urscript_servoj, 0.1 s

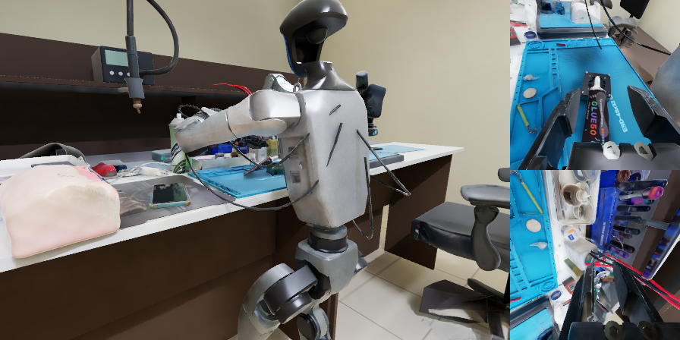R joints -86 -50 50 -6 -32 52 87, 395 -127 167, 66 -4 -75, 75 10 66, 20. L joints -69 46 -47 1 -50 31 -72, 240 -30 95, -35 -84 -41, -93 33 13, 56. Camera -399 493 191, 77 -60 -21, -61 -79 0
servoj([-1.4967, -0.8774, 0.8708, -0.1036, -0.5667, 0.8995, 1.5136]) # right
rq_move(192) # right
servoj([-1.2075, 0.8033, -0.8151, 0.0183, -0.8771, 0.5470, -1.2482]) # left
rq_move(82) # left

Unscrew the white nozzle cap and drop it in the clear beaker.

servoj([-1.5017, -0.8793, 0.8671, -0.0978, -0.5637, 0.9019, 1.5114]) # right
rq_move(194) # right
servoj([-1.2040, 0.8060, -0.8177, 0.0221, -0.8773, 0.5448, -1.2462]) # left
rq_move(81) # left
